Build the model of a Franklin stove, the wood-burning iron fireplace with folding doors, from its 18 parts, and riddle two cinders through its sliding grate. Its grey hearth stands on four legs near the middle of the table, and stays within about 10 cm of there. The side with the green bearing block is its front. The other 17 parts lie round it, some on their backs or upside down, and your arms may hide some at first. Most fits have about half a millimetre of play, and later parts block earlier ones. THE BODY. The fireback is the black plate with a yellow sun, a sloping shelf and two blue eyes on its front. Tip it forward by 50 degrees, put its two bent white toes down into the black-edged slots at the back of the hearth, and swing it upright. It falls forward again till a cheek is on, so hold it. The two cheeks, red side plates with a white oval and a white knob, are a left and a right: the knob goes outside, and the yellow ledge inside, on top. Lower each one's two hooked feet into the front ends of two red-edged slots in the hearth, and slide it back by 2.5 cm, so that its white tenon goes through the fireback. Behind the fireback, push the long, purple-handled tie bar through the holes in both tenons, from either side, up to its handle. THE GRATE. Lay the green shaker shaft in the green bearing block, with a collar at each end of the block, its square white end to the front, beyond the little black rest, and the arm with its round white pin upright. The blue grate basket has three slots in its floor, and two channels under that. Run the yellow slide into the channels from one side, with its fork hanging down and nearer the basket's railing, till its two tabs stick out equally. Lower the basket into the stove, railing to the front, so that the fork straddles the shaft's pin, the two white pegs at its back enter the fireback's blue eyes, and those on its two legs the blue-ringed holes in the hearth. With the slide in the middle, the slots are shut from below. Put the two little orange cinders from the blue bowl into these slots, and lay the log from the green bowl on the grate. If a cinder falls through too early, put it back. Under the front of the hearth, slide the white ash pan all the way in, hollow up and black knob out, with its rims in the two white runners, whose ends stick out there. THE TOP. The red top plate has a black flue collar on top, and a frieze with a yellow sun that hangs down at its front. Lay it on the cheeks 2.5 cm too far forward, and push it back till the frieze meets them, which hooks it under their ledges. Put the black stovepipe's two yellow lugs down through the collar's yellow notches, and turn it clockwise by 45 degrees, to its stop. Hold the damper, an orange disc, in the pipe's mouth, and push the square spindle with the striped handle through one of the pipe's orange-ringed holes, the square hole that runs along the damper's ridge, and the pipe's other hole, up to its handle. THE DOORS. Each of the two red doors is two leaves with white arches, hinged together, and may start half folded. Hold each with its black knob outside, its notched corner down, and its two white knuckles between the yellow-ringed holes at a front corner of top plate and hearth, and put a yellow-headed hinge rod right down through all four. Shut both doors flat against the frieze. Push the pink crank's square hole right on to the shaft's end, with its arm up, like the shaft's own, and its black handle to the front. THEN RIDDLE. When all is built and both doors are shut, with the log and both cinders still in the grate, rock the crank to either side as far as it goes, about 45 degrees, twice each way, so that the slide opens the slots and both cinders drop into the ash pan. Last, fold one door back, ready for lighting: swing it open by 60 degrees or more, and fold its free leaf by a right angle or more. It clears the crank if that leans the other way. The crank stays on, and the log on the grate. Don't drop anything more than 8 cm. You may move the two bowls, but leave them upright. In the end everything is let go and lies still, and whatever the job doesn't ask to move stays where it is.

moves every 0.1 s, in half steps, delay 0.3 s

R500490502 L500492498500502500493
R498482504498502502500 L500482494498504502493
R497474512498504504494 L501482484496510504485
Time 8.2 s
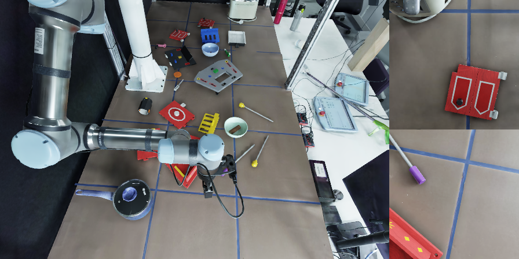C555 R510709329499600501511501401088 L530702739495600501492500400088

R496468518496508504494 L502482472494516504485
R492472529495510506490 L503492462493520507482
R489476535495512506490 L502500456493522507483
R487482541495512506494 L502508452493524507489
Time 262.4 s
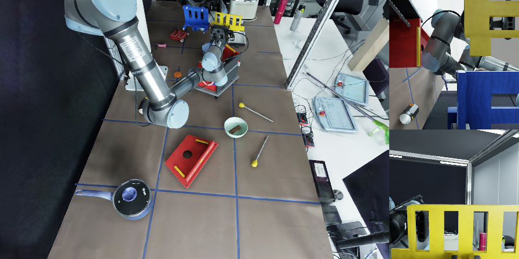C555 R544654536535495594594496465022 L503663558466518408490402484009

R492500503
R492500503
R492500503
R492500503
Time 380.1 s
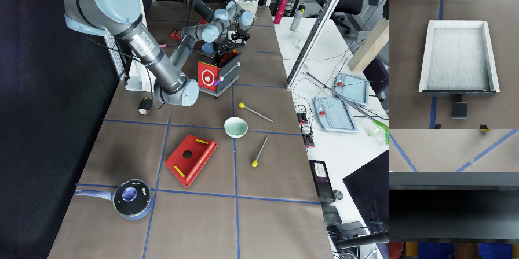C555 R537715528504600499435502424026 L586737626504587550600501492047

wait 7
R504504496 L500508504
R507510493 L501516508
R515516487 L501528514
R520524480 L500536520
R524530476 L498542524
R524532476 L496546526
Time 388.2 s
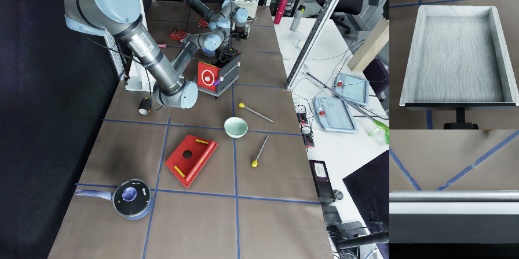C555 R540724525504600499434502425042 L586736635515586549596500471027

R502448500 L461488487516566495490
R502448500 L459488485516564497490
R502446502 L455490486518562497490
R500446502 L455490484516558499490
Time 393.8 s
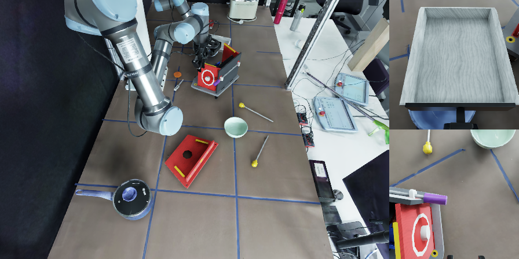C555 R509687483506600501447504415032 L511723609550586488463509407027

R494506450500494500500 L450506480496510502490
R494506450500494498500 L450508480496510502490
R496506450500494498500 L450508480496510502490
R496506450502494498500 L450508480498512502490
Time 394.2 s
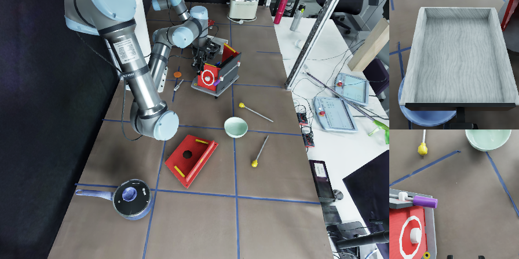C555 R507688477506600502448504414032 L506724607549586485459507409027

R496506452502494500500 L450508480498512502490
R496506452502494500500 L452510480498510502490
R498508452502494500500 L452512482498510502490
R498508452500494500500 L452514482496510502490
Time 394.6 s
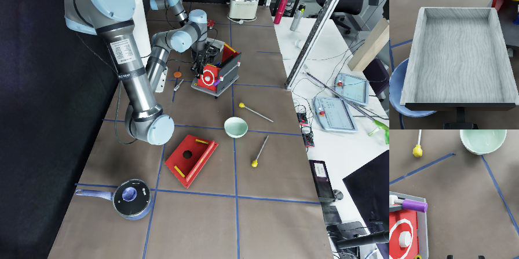C555 R507689471506600502450505413032 L500725605548586482455506411027

R498508452500494500500 L452514482496510502490
R498508450500494498500 L452516482496510502490
R500508450502492498500 L452518482498510502490
R500508450502492498500 L453520484498510502490
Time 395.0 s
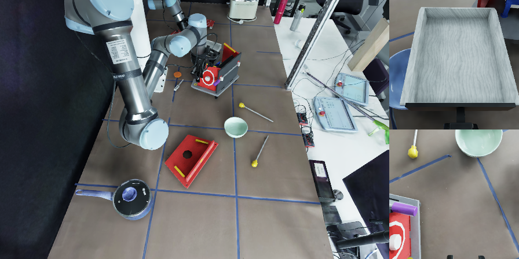C555 R506690466506600502453505412032 L495726603546586479452505413027

R500508452502492500500 L455520484498510502490
R500508452502492500500 L455522484498510502490
R500510452502494500500 L456524484498510502490
R500510452502494500500 L456526484498510502490
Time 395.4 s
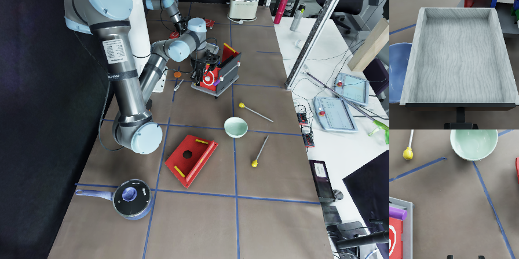C555 R506691460507600503455505411032 L490727601544586476448503415027

R500510452502492498500 L456528484498510502490
R502510452500492498500 L458528483498510502490
R502510452500492498500 L458530481498510502490
R502510452500492498500 L458530481498510502490
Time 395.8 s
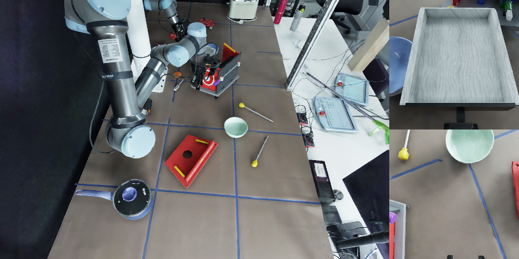C555 R506692454506600504457506410032 L485730599543587474445502417027

R502510452502492500500 L458528481498508500490
R502510452502492500500 L460530483498508500490
R502512452502492500500 L460532483498508500490
R502514450502492500500 L462534483498510500490
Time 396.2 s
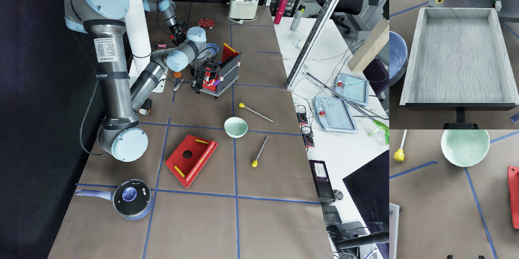C555 R506694448507600504461506408032 L480733597541587472442501419027

R502514450500492500500 L464536483498510502490
R504514450500492500500 L464538483498510502490
R504514450500492498500 L464538483500510502490
R504514450502490498500 L464538483500510502490
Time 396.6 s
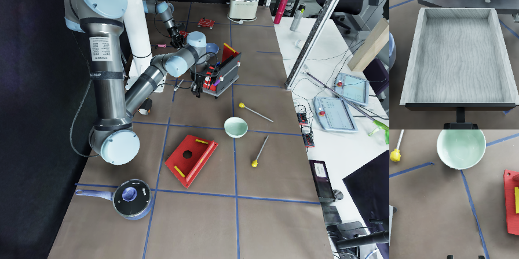C555 R506695443507600505464507407032 L476737595540587470439501421027

R504514452502490498500 L464538483500510500490
R502514452502490500500 L468538481498510500490
R502514452502490500500 L470538480498510500490
R502514452502490500500 L478536478498512500490
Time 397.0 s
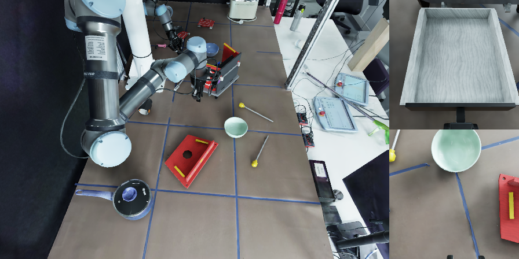C555 R506696437507600505467508406032 L472741594538587468436501423027

R504514450502490500500 L486534473498514500490
R504514450502490498500 L500526470500512500490
R504514450502490498500 L511518469500508502490
R504514450500490498500 L520510470
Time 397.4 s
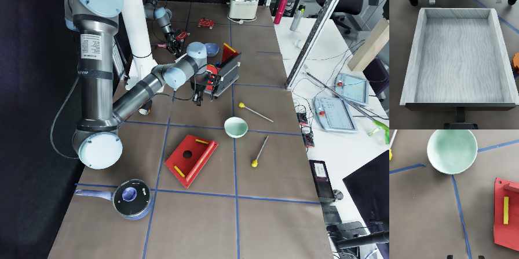C555 R506698432507599507471509405032 L469745592537587466432500426027

R502514450500490498500 L522506474
R502514450500488498500 L516504481
R502514450502488498500 L511504489
R502516452502486500500 L505502494
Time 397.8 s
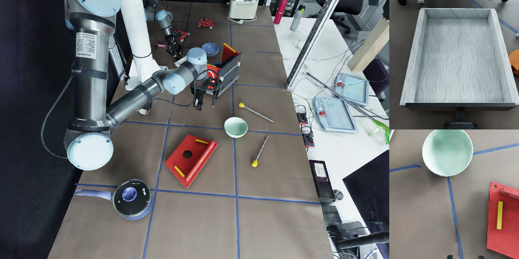C555 R507699426508599508474509404032 L470748588536587465430500429027

R502516452502486500500 L502502496
R502516452502486500500
R502516450502486498500
R502516450502486498500
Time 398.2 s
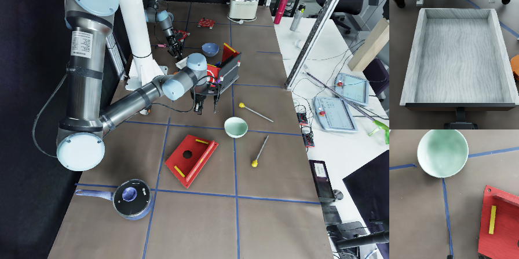C555 R507701420508599508480510403032 L472748586535587465430500429027

R502514450502486498500
R502516452502486498500
R502516452502486498500
R502516452502484498500
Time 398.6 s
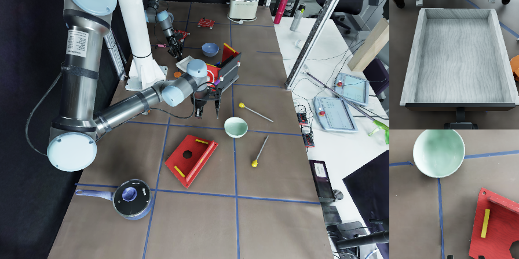C555 R507703415508599510486511402032 L472748586535587465429500429027

R502516450502484498500
R502516450502482498500
R500516450502484498500
R500516452502482496500
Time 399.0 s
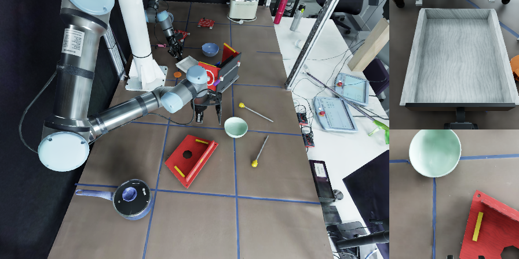C555 R507705409508599511492512401032 L472748586535587465429500429027

R500516452502482496500
R500516452502480496500
R500518450502480496500
R500518450502480496500
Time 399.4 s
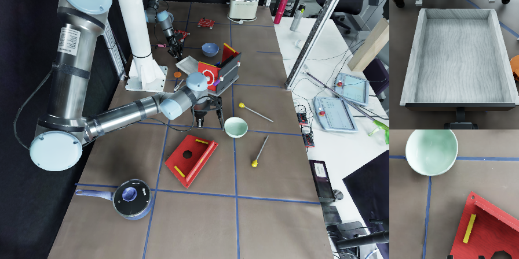C555 R507707404509599512498512401032 L472748586535587465429500429027

R500518450502480496500
R500518452502478496500
R498518452502478496500
R498518452501476494500
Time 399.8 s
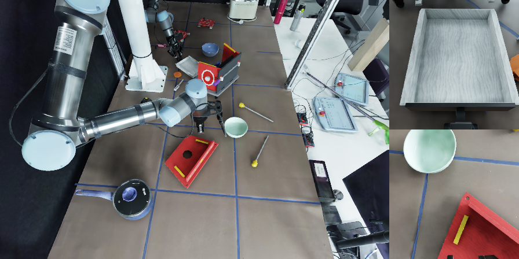C555 R507709398509599514507513401032 L472748586535587465429500429027

R498518452500476494500
R498518452500474494500
R498520452499474492500
R498520452499472492500
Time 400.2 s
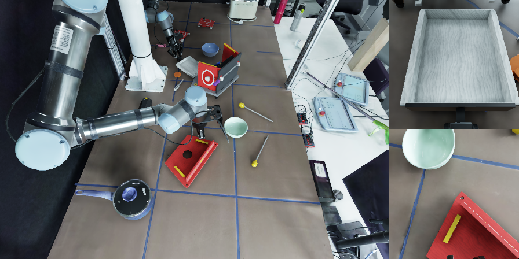C555 R507711392510598515517513402032 L472748586535587465429500429027

R498520452499472492500
R498520452499472492500
R496520452497470492500
R496520452497470490500
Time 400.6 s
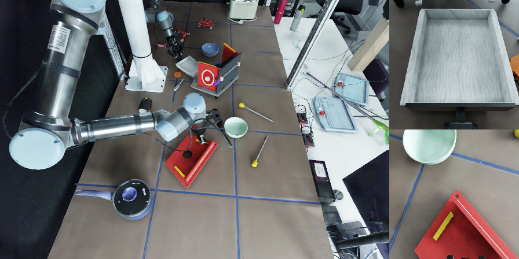C555 R507713387511598516528513405032 L472748586535587465429500429027

R496520454497470490500
R497516462497476492500
R497516466497478492500
R497516468498478494500
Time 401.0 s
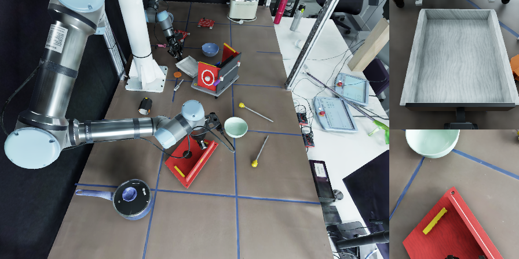C555 R507715381513598517540511409032 L472748586535587465429500429027

R498516470498480494500
R498516470498478494500
R498516472498478494500
R498514474498480494500
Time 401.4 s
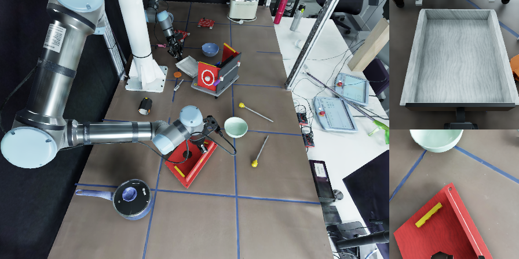C555 R507717377514597517549508413032 L472748586535587465429500429027

R498514476498480494500
R498512478498480494500
R498512480498480494500
R499512482498482496500
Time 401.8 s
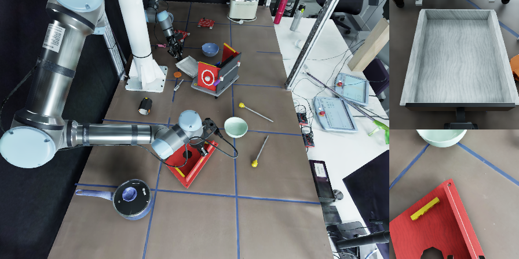C555 R506719374515597517556506418032 L472748586535587465429500429027

R499512484498482496500
R499510486500484496500
R499510488500484496500
R499508490500486498500
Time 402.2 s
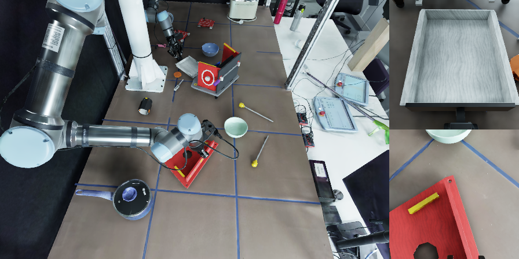C555 R506721372516597518563504422032 L472748586535587465429500429027

R499508490500486498500
R499506492500486498500
R499506492500484498500
R500506494500484498500
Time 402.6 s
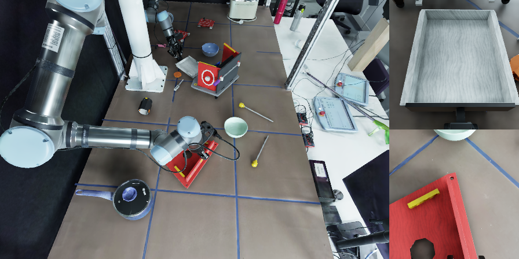C555 R506722371516597518568503427032 L472748586535587465429500429027

R501508494500484498500
R501508494500484496500
R501508494500484496500
R501506494500484496500
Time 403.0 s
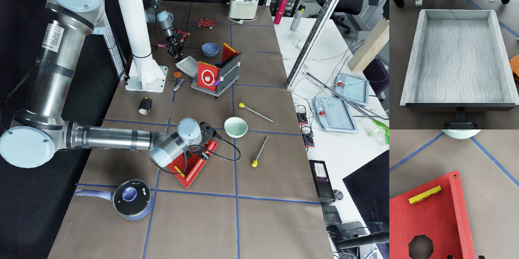C555 R506723370515597519572502431032 L472748586535587465429500429027

R500506496500482498500
R500506498500480498500
R500508498500480498500
R502506498500482498500
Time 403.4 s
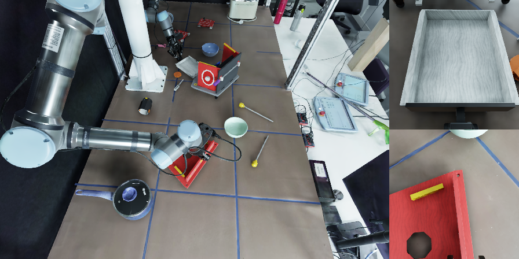C555 R506724370515597520577501436032 L472748586535587465429500429027

R502506498500488498500
R502504498500492498500
hold
hold
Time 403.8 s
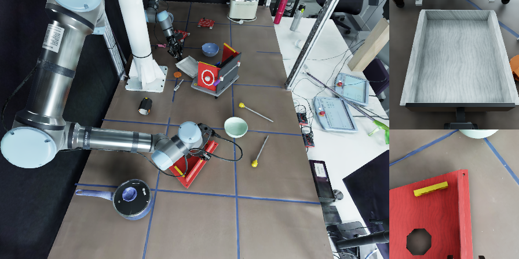C555 R506724370515597521582500442032 L472748586535587465429500429027

hold
hold
R502508502 L502500500496500494490
R502516504 L504498498491500491490
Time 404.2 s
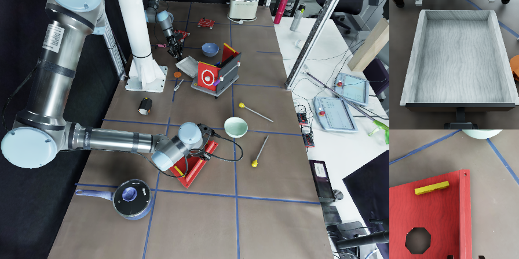C555 R506725369515597521583500444032 L472748586535587465429500429027

R502528506 L504498498491500491490
R505536510 L502502500496500494490
R505542510
R505544512
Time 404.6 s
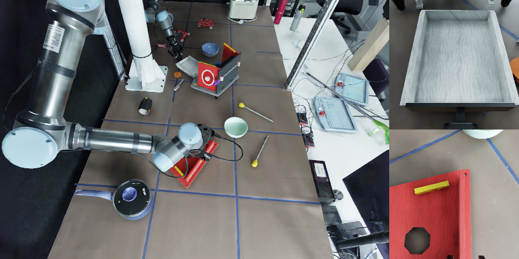C555 R506726369515597522583500445032 L472748586536586463430500429027

R505546512 L502502500
R507548511 L504502496
R507548511 L507502493
R507548511 L511502491
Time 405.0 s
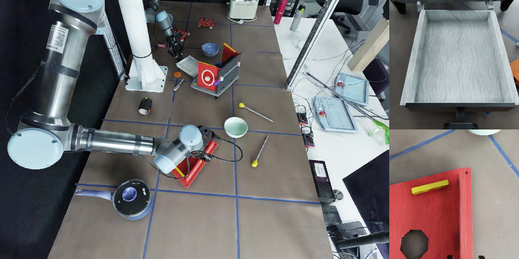C555 R507730371515597522583500445032 L472748586538584462430500429027

R507548511 L513502491
R505542510 L511502491
R505536510 L511502493
R505530508 L509500493
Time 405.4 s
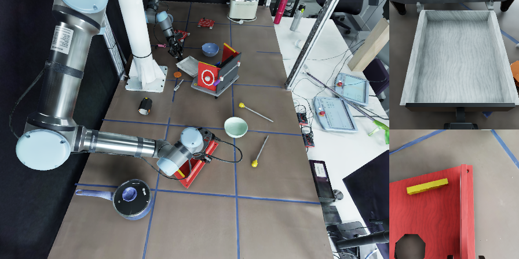C555 R508736372515597522583500445032 L473748585538584462430500429027

R502522506 L508500497
R502514504 L508500499
R500508502500500500468 L506502503
R500504502500500500468 L506502503
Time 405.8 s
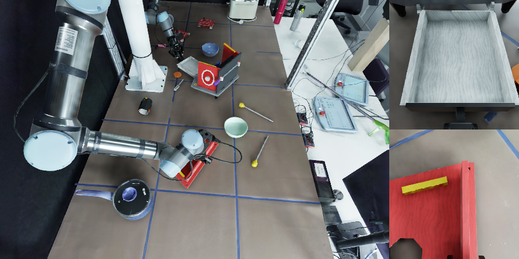C555 R508741373515597522583500445032 L474748584538584462430500429027

R500502502500500500468 L504502502
hold
R500500500500500500480 L500500498500498500490
R500500500500500500491 L500500494500496500490
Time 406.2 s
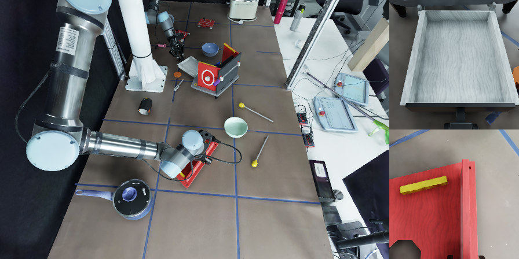C555 R509742373515597522583500445026 L475748584538584462430500429027

R500492500500500500491 L497500492
R500484500500500500491 L497500490500492500490
R500472500 L495500488500494500490
R500460500 L495500488500494500490
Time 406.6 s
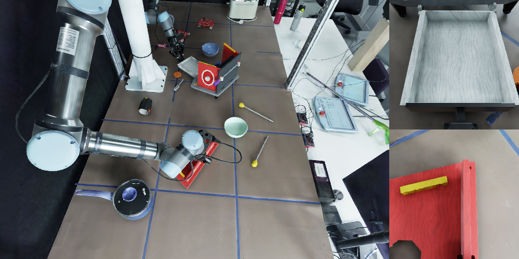C555 R509742373515597522583500445009 L475748584538584462430500429027

R500454500 L497500486
R498452500 L497498486500494500490
R498452500 L497498486
R498454500 L495498488
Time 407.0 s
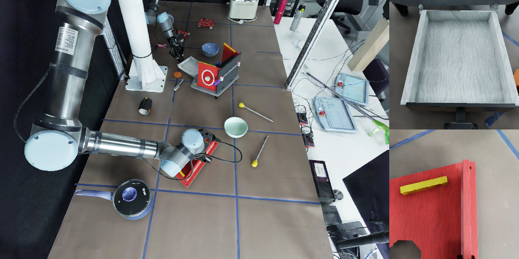C555 R509740373515597521583500445009 L475748583539584463432500427027

R500458500 L495498488502496502490
R500462498 L495498490
R500468498 L495498490
R500470498 L497498492
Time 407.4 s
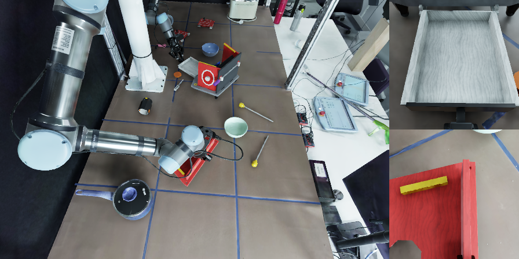C555 R508734373515597521583500445009 L475748582540584464433500426027

R500472500 L497500492
R500478500 L500498494
R500484500 L501498492
R500490500 L503498492
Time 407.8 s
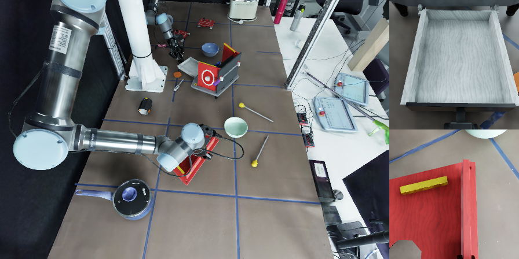C555 R508731373515597521583500445009 L475748581540585465434500425027

R500494500 L505498492
R500496500 L507500491
L507500491
L509502491
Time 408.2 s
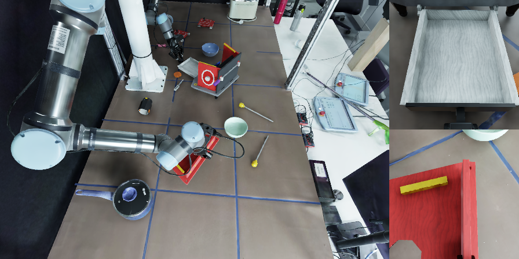C555 R508729373515597521583500445009 L475748580540585465434500425027

L509500491
L509500491
L507500493
L505500494
